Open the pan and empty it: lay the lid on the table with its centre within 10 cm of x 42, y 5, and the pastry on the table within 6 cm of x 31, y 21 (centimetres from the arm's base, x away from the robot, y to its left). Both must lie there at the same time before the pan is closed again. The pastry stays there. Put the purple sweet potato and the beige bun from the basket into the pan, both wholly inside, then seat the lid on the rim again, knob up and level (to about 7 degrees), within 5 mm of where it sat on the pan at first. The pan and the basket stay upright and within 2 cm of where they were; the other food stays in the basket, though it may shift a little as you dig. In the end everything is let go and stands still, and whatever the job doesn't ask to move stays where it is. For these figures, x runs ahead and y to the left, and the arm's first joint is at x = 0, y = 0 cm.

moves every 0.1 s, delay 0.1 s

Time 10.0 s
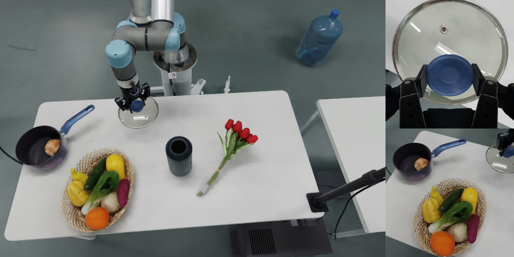C561 R445711387500600500581500558059

R506505509
R503502505
R501501502
hold
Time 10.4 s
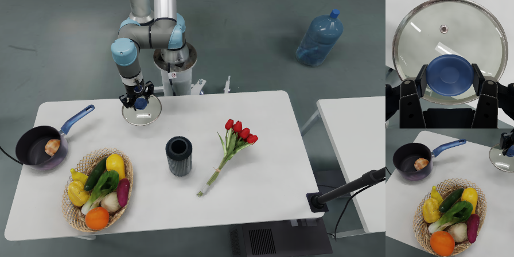C561 R446712390500600500581500558059

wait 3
R500506500
R500512500
R500518500
R500522500
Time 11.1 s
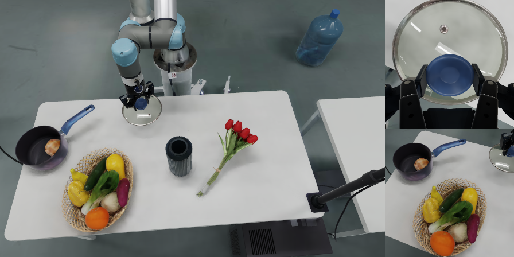C561 R446713390500600500581500558059

R500524500
R500521500
R500521500
R500522500
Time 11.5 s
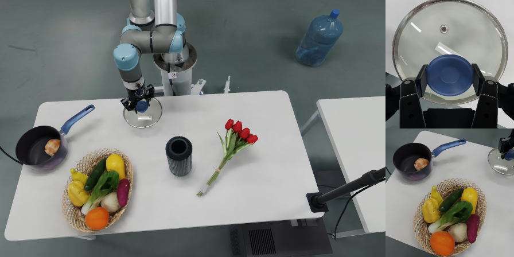C561 R446719390500600500581500558059

R500522500
R500522500
R500521500
R500520500
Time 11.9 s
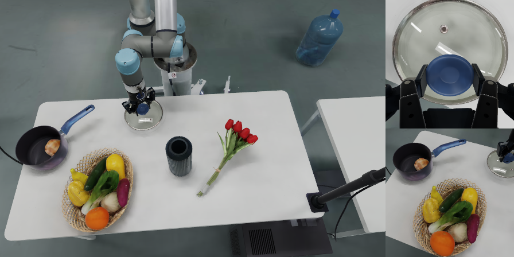C561 R446723390500600500581500558059

R500516500
R500515500
R500513500
R500511500
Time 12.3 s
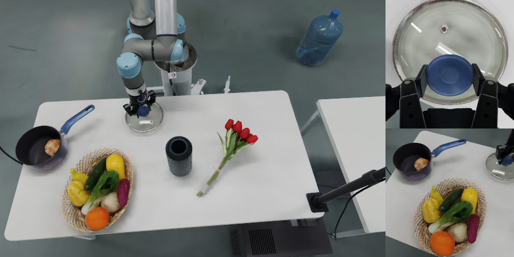C561 R446728390500600500581500558059

R500510500
R500507500500499500529
R500504500500499500529
R500502500500499500529
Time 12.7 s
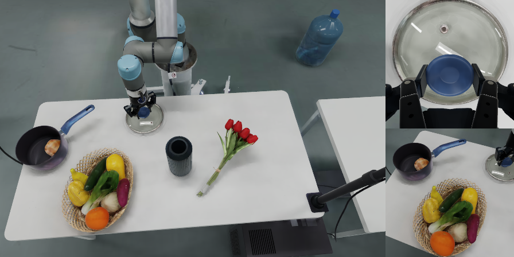C561 R446730390500600500581500558059

R500500500500500500529
R500494500500500500528
R500488500500500500513
R500482500
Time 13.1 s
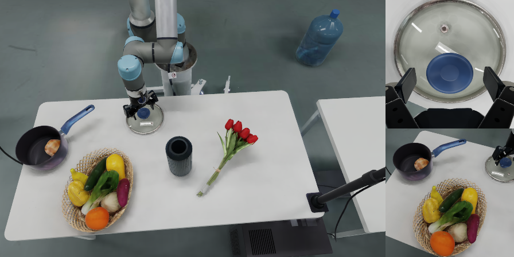C561 R446730390500600500581500559088

R500478499
R500482499
R500487499
R500492499
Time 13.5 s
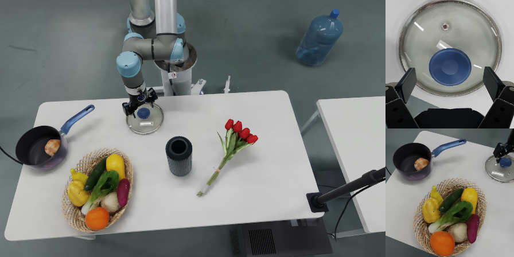C561 R446726390500600500581500559088

R500495499
R500497499
hold
hold
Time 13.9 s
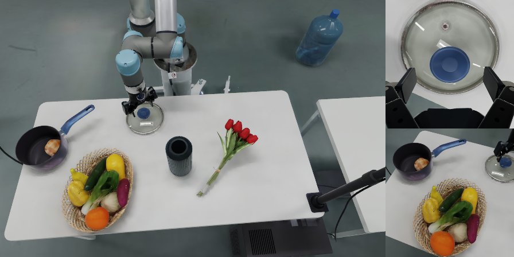C561 R446724390500600500581500559088

hold
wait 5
R499501499501501500500
R496498493501504499500
R492494484502508499500
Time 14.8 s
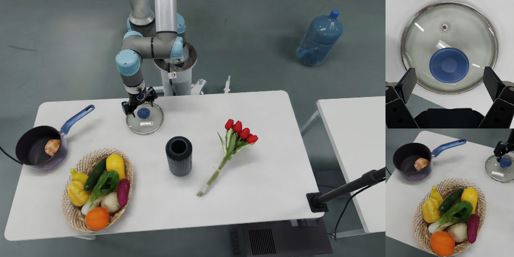C561 R446724390500600500581500559088

R485489473503513498500
R478485462504519498500
R470482452505524498500
R462480443506529497500
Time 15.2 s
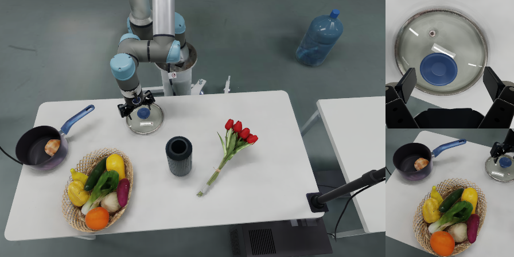C561 R443722384501600502586498551088

R452478437507533497500
R443478433508537497500
R433478432509541497500
R423480433510544496500
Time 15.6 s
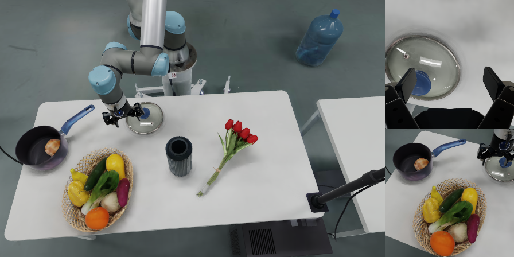C561 R431717367505600508597493522088

R415482437510546496500
R407485443511547496500
R402488451512548496500
R398492459512548497500
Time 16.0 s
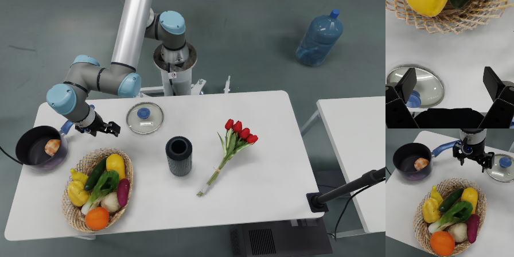C561 R413713353511598513599490488088

R396495469512547497500
R397499479512546497500
R399501489512544497500
R404504498512542497500
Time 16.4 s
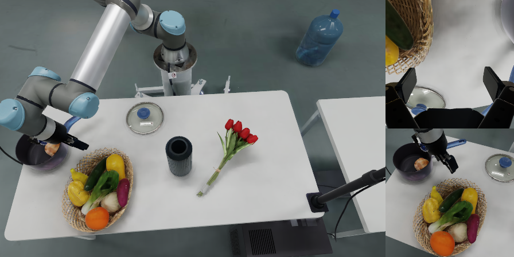C561 R386712344521596517584491446088

R411505505512540497500
R420507510511536497500
R430507514510532497500
R442507515508527498500
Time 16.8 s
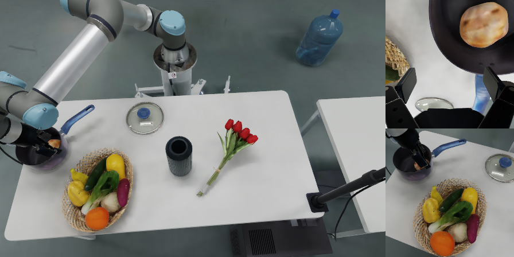C561 R367713345528594518564495424088

R454506514507522498500
R467504512505516499500
R479502508503510499500
R488501505502506499500
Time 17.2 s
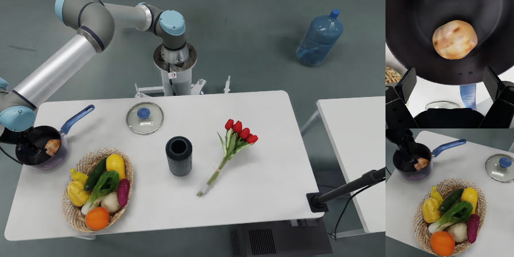C561 R355715348533593518548500412088

R494500503
R497500501
hold
hold
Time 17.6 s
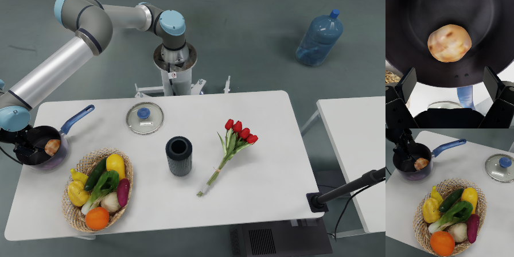C561 R353715349534592518545500411088

hold
hold
hold
hold
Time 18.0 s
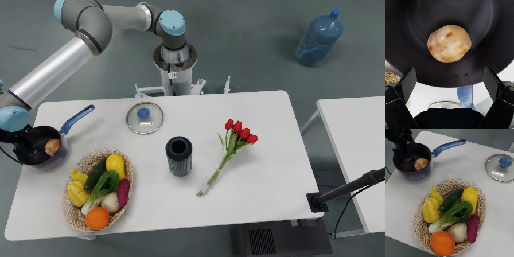C561 R353715349535592518545500411088

R501505501
R502511501
R503517501
R504521502
R504521502
R504522501
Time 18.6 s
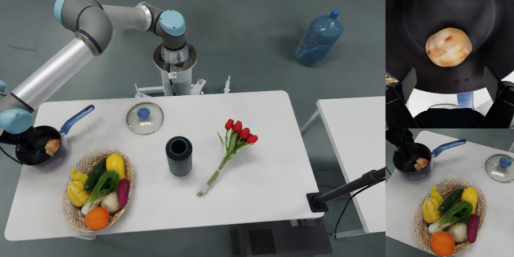C561 R353719349535592518545501411088

R504520501
R504520501
R504520501
R504521501
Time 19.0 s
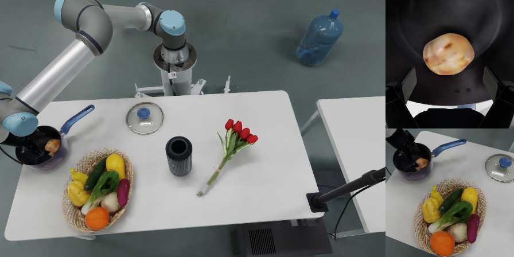C561 R354725350535592518545501411088

R504521501
R504522501
R504522501
R504521501
